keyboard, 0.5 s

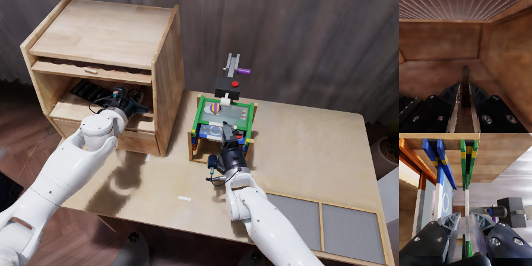R 85 679 478, -19 0 98, 0 -100 0, 22. L -212 664 614, 25 30 92, 97 1 -26, 14. Camera 861, 0 83 56, 100 0 0

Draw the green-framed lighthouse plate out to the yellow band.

R> a5 r1 s21 x22 L> x14
